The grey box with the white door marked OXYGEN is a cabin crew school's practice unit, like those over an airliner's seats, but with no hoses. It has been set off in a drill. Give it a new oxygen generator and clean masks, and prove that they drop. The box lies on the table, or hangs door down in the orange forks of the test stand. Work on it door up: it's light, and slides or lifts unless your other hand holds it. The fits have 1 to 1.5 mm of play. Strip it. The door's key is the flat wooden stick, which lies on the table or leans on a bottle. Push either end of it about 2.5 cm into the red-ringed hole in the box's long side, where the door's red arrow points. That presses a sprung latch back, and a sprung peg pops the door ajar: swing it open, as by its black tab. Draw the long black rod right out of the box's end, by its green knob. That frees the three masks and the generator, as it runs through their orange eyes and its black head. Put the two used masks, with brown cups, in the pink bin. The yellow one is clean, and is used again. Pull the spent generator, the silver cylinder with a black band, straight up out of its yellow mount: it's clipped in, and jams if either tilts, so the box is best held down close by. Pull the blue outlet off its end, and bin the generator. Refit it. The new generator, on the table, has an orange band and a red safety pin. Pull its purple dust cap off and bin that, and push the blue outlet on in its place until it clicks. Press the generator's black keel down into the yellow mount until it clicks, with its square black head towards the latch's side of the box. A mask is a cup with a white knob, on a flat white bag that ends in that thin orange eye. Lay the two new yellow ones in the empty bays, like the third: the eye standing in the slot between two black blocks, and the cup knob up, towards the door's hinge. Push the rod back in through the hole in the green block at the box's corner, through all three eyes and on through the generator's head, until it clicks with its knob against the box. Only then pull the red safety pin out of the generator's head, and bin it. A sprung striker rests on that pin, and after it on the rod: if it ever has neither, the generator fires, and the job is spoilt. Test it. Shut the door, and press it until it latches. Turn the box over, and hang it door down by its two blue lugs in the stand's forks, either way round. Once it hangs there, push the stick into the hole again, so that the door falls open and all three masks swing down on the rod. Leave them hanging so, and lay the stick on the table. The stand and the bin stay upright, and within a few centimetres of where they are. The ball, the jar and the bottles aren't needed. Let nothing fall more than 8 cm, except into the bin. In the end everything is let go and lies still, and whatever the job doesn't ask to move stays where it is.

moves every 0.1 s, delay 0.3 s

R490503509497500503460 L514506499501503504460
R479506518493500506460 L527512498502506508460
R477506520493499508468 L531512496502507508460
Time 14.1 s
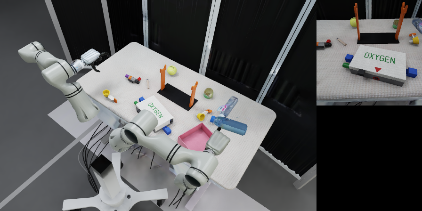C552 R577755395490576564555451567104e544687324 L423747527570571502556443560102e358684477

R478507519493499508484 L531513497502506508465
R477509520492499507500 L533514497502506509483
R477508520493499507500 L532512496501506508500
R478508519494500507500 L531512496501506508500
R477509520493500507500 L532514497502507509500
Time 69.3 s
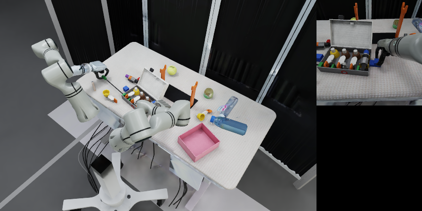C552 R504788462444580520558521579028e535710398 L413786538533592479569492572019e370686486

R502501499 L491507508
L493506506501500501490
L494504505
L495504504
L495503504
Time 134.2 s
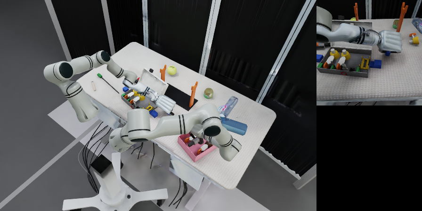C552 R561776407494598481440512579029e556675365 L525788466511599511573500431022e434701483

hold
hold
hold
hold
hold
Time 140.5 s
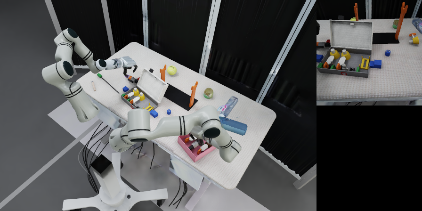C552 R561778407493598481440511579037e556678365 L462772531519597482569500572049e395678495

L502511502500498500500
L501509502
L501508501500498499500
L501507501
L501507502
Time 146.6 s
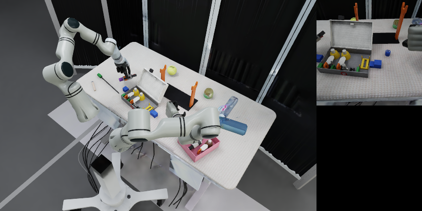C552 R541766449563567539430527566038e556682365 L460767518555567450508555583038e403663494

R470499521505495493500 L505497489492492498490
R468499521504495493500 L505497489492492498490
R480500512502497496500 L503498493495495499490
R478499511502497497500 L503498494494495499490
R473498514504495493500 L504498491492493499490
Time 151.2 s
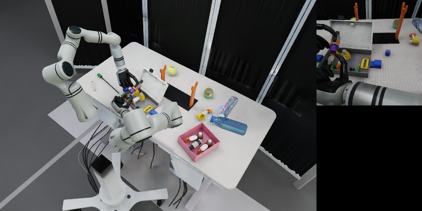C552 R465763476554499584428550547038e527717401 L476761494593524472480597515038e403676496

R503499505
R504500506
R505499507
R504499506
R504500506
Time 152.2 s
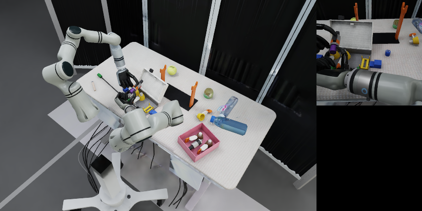C552 R469763483554499584426548548038e528715402 L476761494593524472480597515038e403676496

hold
R500500500500501501464
R500500500500500501464
R500501500500500500486
R500501500500500499486
R501501500500500500486
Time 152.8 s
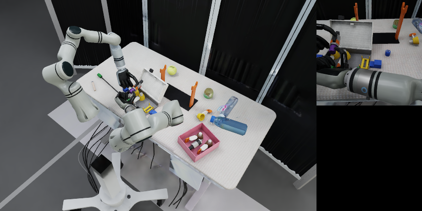C552 R469762483554499584426547548020e528715402 L476762494593524472480597515038e403676496

hold
hold
hold
hold
L500500499500500500519
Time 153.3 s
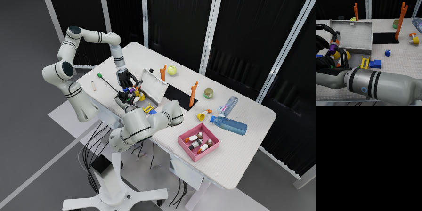C552 R469762483554499584426547548020e528715402 L476762494593524472480597515038e403676496

L500500499500500500519
L500500500500500500515
L500500501500500500506
hold
hold
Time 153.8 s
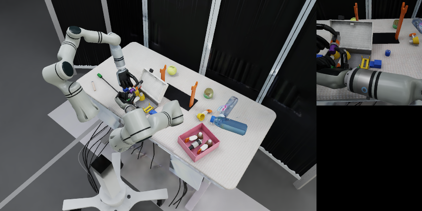C552 R469762483554499584426547548020e528715402 L476761493593524472480597515043e403676496

hold
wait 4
L485497504
L472493509
L464491512
L479494507
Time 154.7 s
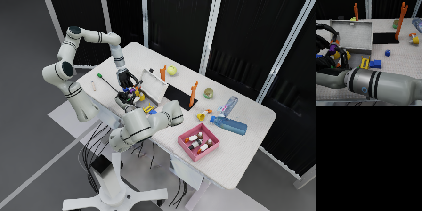C552 R469763483554499584426547548020e528715402 L475761494593523472480597515045e402676496

R508491498501499508490 L499496498495497494500
R516482495503498515490 L512494490491496487500
R521476494506498516490 L518495488489494486500
R520476493506497516490 L522495488489493486500
R520476494506497516490 L523493488489494485500
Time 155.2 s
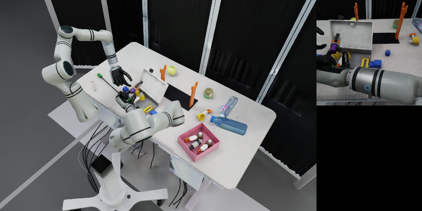C552 R470762483553503584423543547020e529715401 L466758496594520471483598513045e393675495

R520476494506497516490 L520492489489494485500
R519477493506497517490 L519490490488493485500
R520477493505498517490 L518489490488494485500
R520476493505498517490 L516487491489494485500
R520476494505498517490 L514486492489494485500
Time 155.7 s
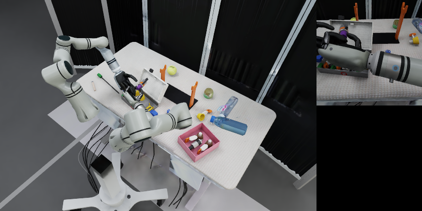C552 R481751479547513587412512546020e537712396 L476755490597490480509599494045e387688493

R520477494505498517490 L511485493488494485500
R520477493506498517490 L510484494488493485500
R520477493506498517490 L519479495490495488500
R520478493505498518490 L529475497493496491500
R511486496503499510490 L521482499496498494500
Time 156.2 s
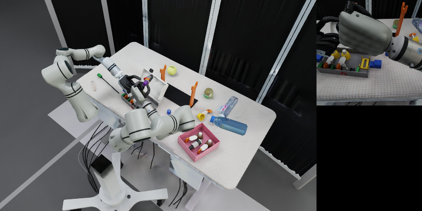C552 R491740476537521590411479541020e539712392 L484748486592461494537590477045e384702488

R504494499502500503490 L506494499
R500498500
R500498500
R500498500
R500498500
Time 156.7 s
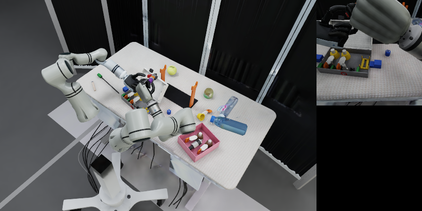C552 R498733474530523593417458537020e540713389 L492740484586448504550581470045e386708486

R500498500
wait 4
L503498500498502508500
L506497500496504515500
L509493499498506515500
L510494499497506515500
L506497500499504509500
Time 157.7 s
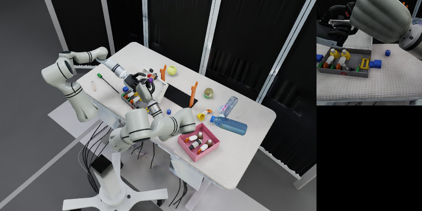C552 R498732474530523593417457537020e540713389 L493740485589455505544584467045e387706487

L506497499
L506499499
L508498499
L508499500
L508499500
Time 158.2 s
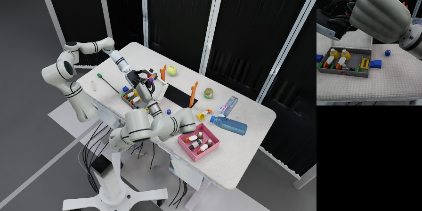C552 R498732474530523593417457537020e540713389 L496737485595470500528588462045e395697493

L508498500
L506498500
L503499500
hold
hold
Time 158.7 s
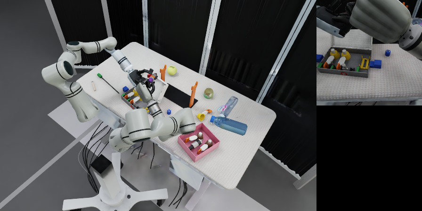C552 R498732474530523593417457537020e540713389 L500736484596471500527588462045e398696493

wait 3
L500500501500500500460
L500500501500500500460
L500500500500500500476
L499500499500500500476
L499500499500500500476
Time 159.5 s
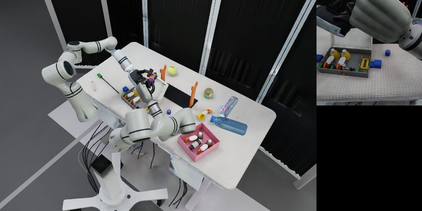C552 R498732474530523593417457537020e540713389 L500736485596471500527588462029e399696493

hold
hold
hold
hold
R499498496
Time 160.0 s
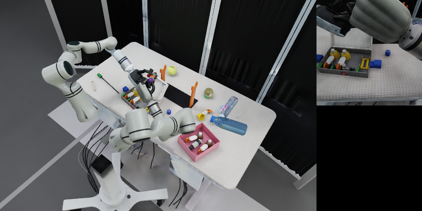C552 R498732474530523593417457537020e540713389 L501736485596470501528588462029e399696493

R497497491
R497497490
R497497491
R497497492
R499499493
R499500493
R499499493
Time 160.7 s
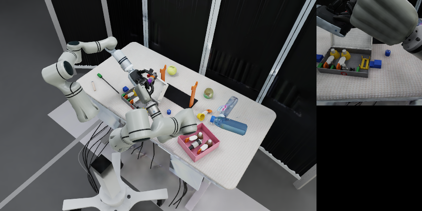C552 R497730470530523593418457537020e541712388 L500736484596470500527588462029e399696493

R499500495
R500501498
hold
hold
hold
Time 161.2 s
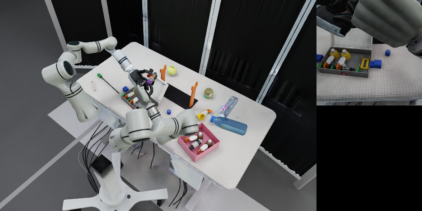C552 R496729467530523593418457537020e543711386 L500736484596470500527588462029e399696493

hold
R504504486496500501490
R508505472492500503490
R518514478488500505490
R525521489487500506490
R523518496490500504490
R522517494490500504490
R525521492488500505490
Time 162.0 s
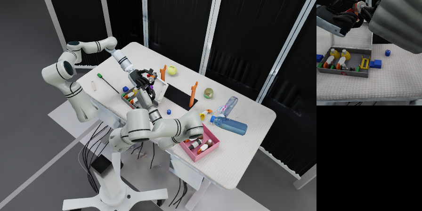C552 R500733460527536589420457542020e547707381 L500736484596470500528588462029e399696493

R522517493490500504490
R522516491490500504490
R525519488487500505490
R523516490490501503490
R522515488490500504490
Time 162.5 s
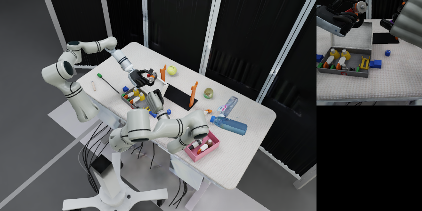C552 R510742457523553582423459548020e550702378 L500736484596470500528588462029e399696493

R524518484487500506490
R521513488490500503490
R520512486490500503490
R522515481488500505490
R519512485490500504490
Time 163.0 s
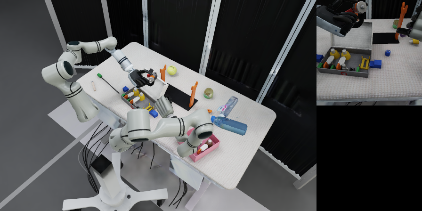C552 R522751449515573567426463557020e553694374 L500736484596470500528588462029e399696493

R518511483490500504490
R520512478488499505490
R517509483490499503490
R516508482490499503490
R517509476488499506490e502488491
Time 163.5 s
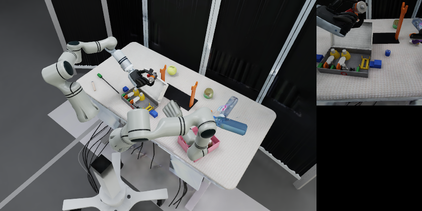C552 R532758440507586551430468563020e555688371 L500736484596470500528588462029e399696493

R515507481491500503490e501491492
R514507479490500503490
R515508473487499506490
R514505480491499503490
R511504479490499504490
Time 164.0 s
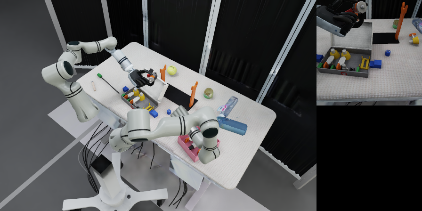C552 R540763430499594534432475568020e556683368 L500736484596470500528588462029e398696493

R512505472487499506490
R512503478491499503490
R509504478491499504490
R510505473488499505490
R510505476490499503490
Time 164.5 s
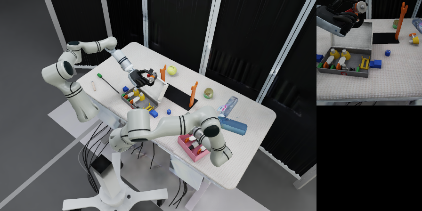C552 R546766418490598514433482572020e556680367 L500736484596470500528588462029e398696493

R505511488495500502490
R501516496
R499516499
R501513500
R501510500
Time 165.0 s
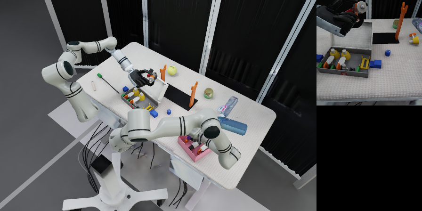C552 R550770407483599499433489573020e556682366 L500736484596470500528588462029e398696493

R500508500
R500507501
R501507501499500501490
R501507501
R501506501
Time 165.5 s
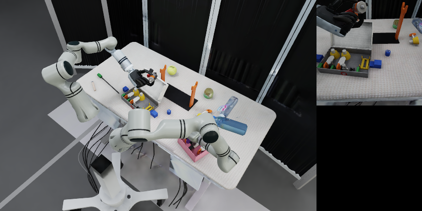C552 R550775406483599498433490573020e556688365 L500736484596470500528588462029e398696493

R500503501
hold
hold
hold
R500500501501500500522
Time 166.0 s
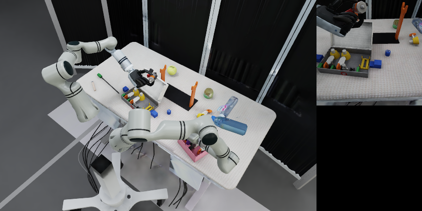C552 R550778406483598497433490573020e555691365 L500736484596470500528588462029e398696493

R500500501500500500522
R500500500500500500516
R500500501500500500505
hold
hold
hold
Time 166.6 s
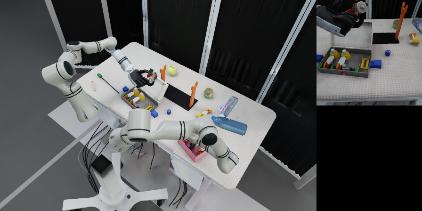C552 R550778406482598498433490573029e555691365 L500736484596470500527588462029e398696493

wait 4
R499479503
R497457507
R494469519500499498500
R490493528499499498500
R487503532498499499500
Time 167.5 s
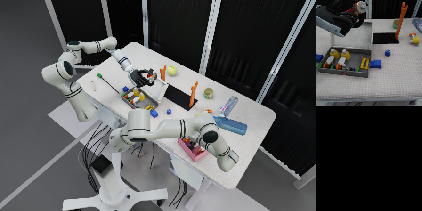C552 R549773408481598498433489574030e556687366 L500736484596470500527588462029e398696493

R492501521
R491502521499499499500
R488504527
R485503535499499499500
R491502521
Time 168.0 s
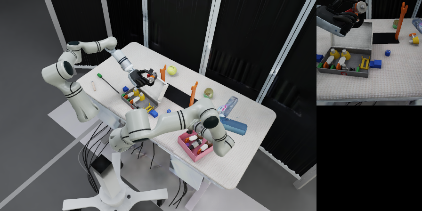C552 R545768419484599497432491573030e555676374 L500736484596470500527588462029e398696493

R491502520
R489504526498500499500
R485503534
R491502522
R490503520499499500500
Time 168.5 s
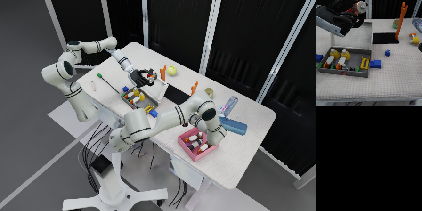C552 R540770431485599494432494573030e552675382 L500736484596470500527588462029e398696493

R488504527
R485502535499499499500
R491502521
R492502521
R490504526499499499500
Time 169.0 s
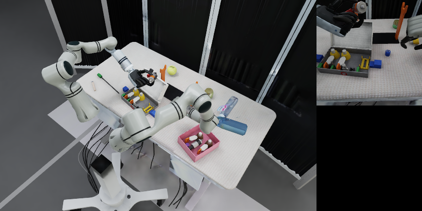C552 R533771447486599491431496572030e548675391 L500736484596470500527588462029e398696493

R487503530
R490502521499499499500
R494508513
R496512510
R497513506
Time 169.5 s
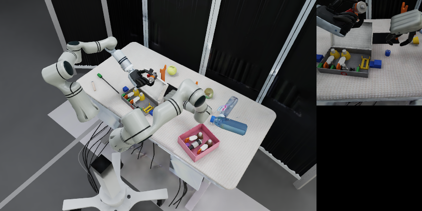C552 R528773459487599490430498572030e544676399 L500736484596470500527588462029e398696493

R498510504
R499509504
R498508504
R499507503
R499507502
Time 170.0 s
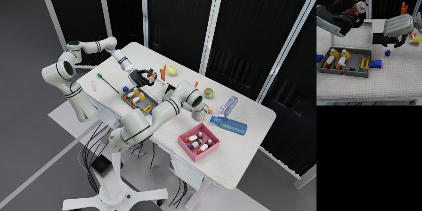C552 R526777464488599489430499571030e542680402 L500736484596470500527588462029e398696493

R499507502
R499505501
R500502501
hold
hold
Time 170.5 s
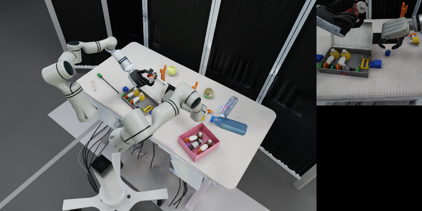C552 R525781466488599489430499571030e541684403 L500736484596470500527588462029e398696493

hold
R501507499
R501511499
R499512498499500500500
R500507499
R500506499
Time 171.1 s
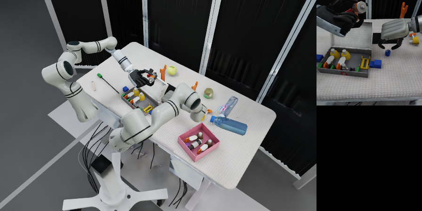C552 R526782466488599489430499572030e541686403 L500736484596470500527588462029e398696493

R501507498
R500509498
R500509498
R500510497
R501506498
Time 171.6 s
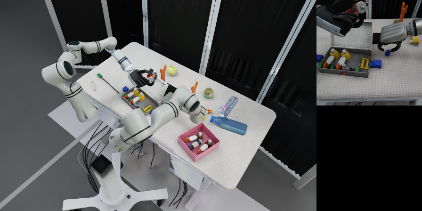C552 R526786466487599489430499572030e540690403 L500736484596470500527588462029e398696493

R500502498
R500501498
R500501498
hold
hold
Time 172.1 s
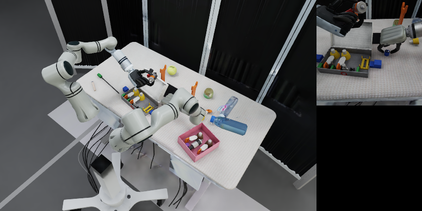C552 R526788466487599489430499572030e540692402 L500736484596470500527588462029e398696493

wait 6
R500500500500500500466
R500500500500500500466
R500500500500500500484
R500500500500500500484
R500500500500500500484
hold
hold
hold
hold
R500485500 L503503507494497504490
R499471500 L506505514488495509490
R497464503501499503490 L506506514486494511490
R494465503501499506490 L506506512486495511490
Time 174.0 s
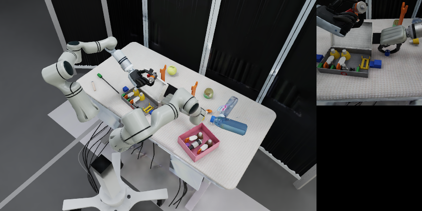C552 R525788465487598488430500572022e540691402 L500736485596472502527588461029e400696493

R490468501500498508490 L504508509486495510490
R488470501500498510490 L503508506486494510490
R488472500501497511490 L501510501486494511490
R488472499501497511490 L499511499487494511490
R489472498500498512490 L497513494487494510490
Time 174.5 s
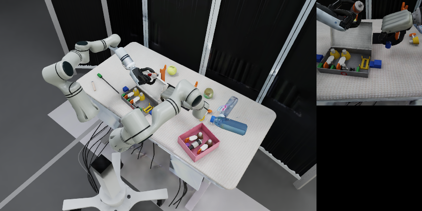C552 R523773465480597488430494571022e541680402 L503739493598490517517581445029e409696493

R489471499500498512490 L495514491486493510490
R490470499501498511490 L492516484486493510490
R490469499501498512490 L490517479487493509490
R492470499501498512490 L488517475488493509490
R492470498501498511490 L487517473488493509490
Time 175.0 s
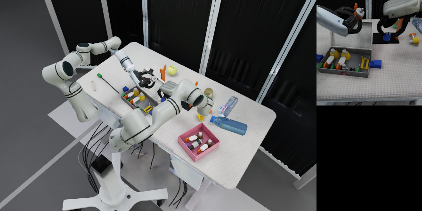C552 R517759464460591486430480568022e542678401 L502746492594516529511567427029e410698492

R495480499500499507490 L491511482493495505490
R494486500501499505490 L491511481493495504490
R491487499501499507490 L489513475490493506490
R492488499500499507490 L490512475492495505490
R490494500500499506490 L493509476492494505490
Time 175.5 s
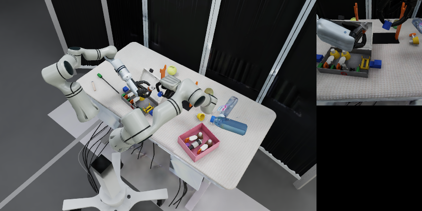C552 R513745463444581485433466566022e544677399 L497754480586538535512551415029e397703490

R488497500500499505490 L494508476490493506490
R489499499500499505490 L494507477492495504490
R494499500 L498503482491494504490
R498499501 L501500484490493504490
R500498502 L502498486491494503490
